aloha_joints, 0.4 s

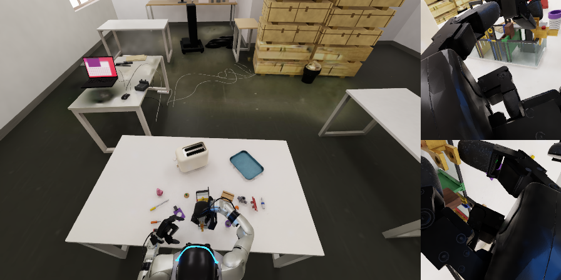R joints -47 -33 51 8 -10 -37 44, 219 6 94, -25 -4 -97, -16 99 0, 27, tips 5 67 131, 3 103 127, -40 44 61. L joints 33 30 -2 -16 -38 -21 -33, 164 111 135, -17 -97 18, -95 11 -30, 88, tips -10 -32 131, -11 -137 134, -41 -42 56. Camera -64 -54 1088, 67 3 -74, 4 -100 0
[0.582, 0.521, -0.030, -0.273, -0.659, -0.373, -0.569, 0.94, -0.010, -0.032, 0.131, -0.011, -0.137, 0.134, -0.041, -0.042, 0.056, -0.826, -0.581, 0.891, 0.145, -0.181, -0.644, 0.764, 0.29, 0.005, 0.067, 0.131, 0.003, 0.103, 0.127, -0.040, 0.044, 0.061]

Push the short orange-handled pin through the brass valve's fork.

[0.610, 0.807, 0.212, -0.211, -0.418, -0.252, -0.445, 0.70, -0.008, -0.042, 0.132, -0.010, -0.129, 0.135, -0.041, -0.042, 0.056, -0.932, -0.632, 0.831, 0.019, 0.000, -0.502, 0.901, 0.35, 0.005, 0.068, 0.131, 0.003, 0.102, 0.127, -0.040, 0.044, 0.061]
